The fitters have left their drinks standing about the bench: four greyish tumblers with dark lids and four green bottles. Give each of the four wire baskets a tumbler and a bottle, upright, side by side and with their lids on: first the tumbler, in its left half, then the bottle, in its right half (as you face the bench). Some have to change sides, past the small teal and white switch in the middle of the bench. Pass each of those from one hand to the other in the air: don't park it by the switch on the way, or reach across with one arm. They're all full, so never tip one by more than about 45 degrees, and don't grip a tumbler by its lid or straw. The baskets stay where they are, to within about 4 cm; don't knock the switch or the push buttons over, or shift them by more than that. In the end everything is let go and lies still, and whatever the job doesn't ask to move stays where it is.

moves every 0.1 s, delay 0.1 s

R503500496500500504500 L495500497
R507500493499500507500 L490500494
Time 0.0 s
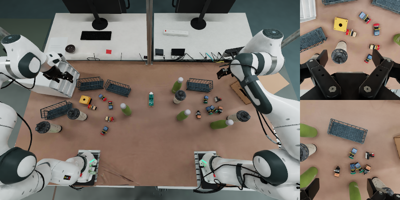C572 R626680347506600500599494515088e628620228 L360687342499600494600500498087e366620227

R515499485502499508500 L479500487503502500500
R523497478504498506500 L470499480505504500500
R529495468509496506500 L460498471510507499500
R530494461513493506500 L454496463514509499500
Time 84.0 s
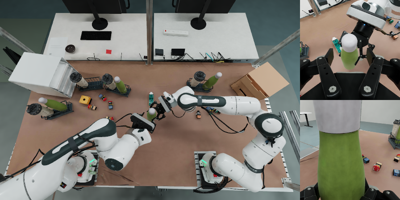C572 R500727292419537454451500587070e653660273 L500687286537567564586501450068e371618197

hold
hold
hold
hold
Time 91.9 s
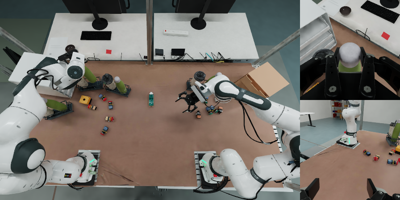C572 R551709303419537454450500587088e680649245 L366697388456566561581500558042e370623236

L500502502
L500500503
L500500503
L500500503
L500500503
L500500503
L500500503
L500500503
L500500503
L501499502
L502499502501500501490
L503501501503500502490
L505503501504499503490
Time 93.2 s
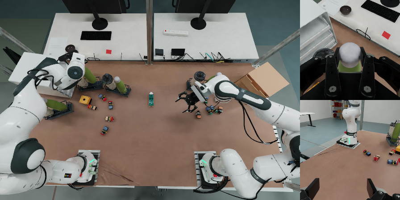C572 R551709303419537454450500587088e680649245 L366698388456566561582501558042e370623236

L505511499505499502490
L506519497504498501490
L504528497503498500490
L502534497
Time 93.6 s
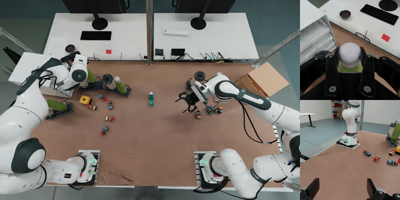C572 R551709303419537454450500587088e680649245 L367699388454562564582502557042e371623237

L501541498
L500546498
L501543498
L502538498
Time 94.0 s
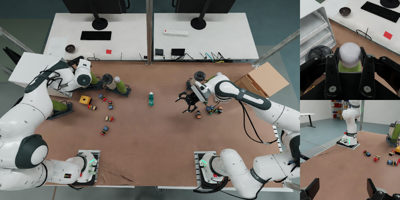C572 R551709303419537454450500587088e680649245 L367710388454561564582502557042e371625241

L502525498
L502513498
L501506498
L500503497
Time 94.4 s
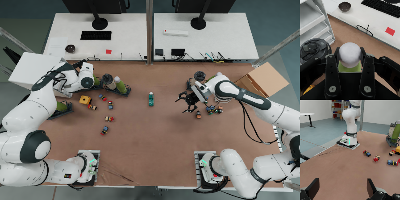C572 R551709303419537454450500587088e680649245 L367718388454562563582502557042e371627244

L500502496502499499525
L501502495502499499525
L504498491501499498525
L507494487501498498520
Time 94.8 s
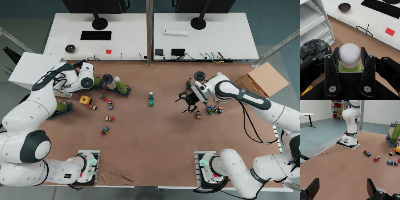C572 R551709303419537454450500587088e680649245 L367718388454561564582502557054e371627244

L514482475501498498506
L520472464
L520457459500497498520
L517446457498497499520
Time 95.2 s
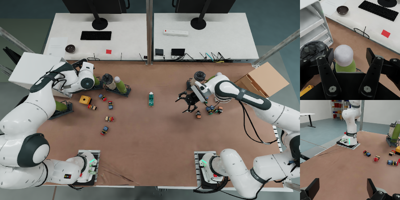C572 R551709303419537454450500587088e680649245 L371711386455560566583500556067e372625240

L511447462497497499520
L506454467497498499507
L503472472497498499500
L503487476497498499500
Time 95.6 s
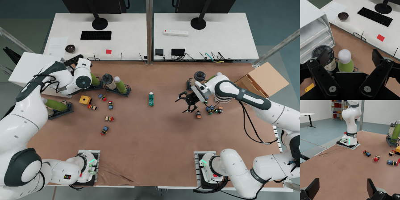C572 R551709303419537454450500587088e680649245 L375692380455559567582499557087e371621229

L503502480496498499500
L503510483496498499500
L502513485496498499500
L502513485496497498500
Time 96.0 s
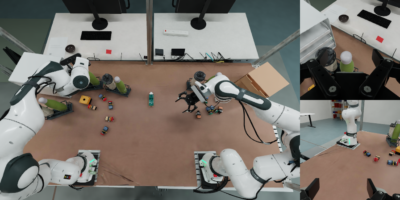C572 R551709303419537454450500587088e680649245 L375688379454559567583500556087e371620225

L502511486496497498500
L502511486496498498500
L501508488497499499500
L500504491
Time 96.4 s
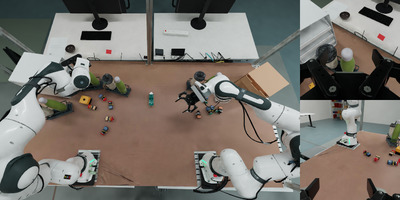C572 R551709303419537454450500587088e680649245 L376690377454561565582500558087e371620225

L498501494
L498499497
L498498499
hold
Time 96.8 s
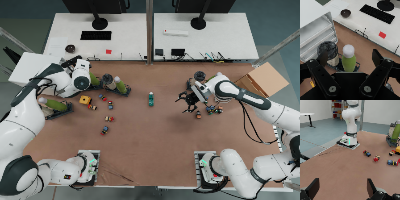C572 R551709303419537454450500587088e680649245 L376691375454562564581500558087e371619224

hold
L500501502
L501501502
L501501502
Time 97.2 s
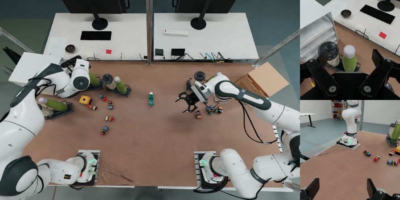C572 R551709303419537454450500587088e680649245 L375690374454562564581500558087e371619223

L501501502
L501501502
L501501502
L501501502
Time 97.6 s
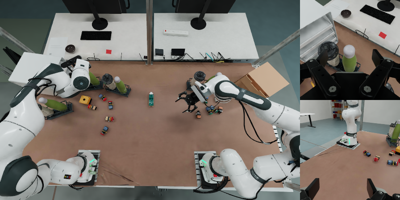C572 R551709303419537454450500587088e680649245 L376690374454562564581500558087e371619223

L501501502
L500501502
L500501502
L500501502
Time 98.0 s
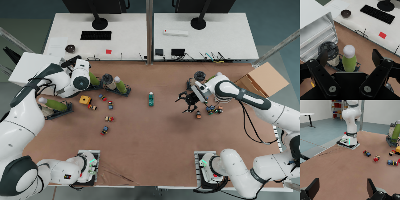C572 R551709303419537454450500587088e680649245 L376690374454562564581500558087e371619223

L501501502
L501501502
L501501502
L501501502
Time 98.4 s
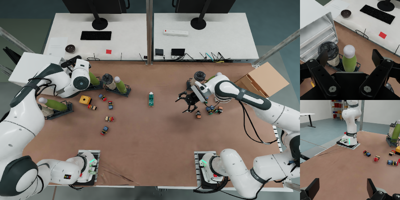C572 R551709303419537454450500587088e680649245 L376690374454562564581500558087e371619223

L501501502
done
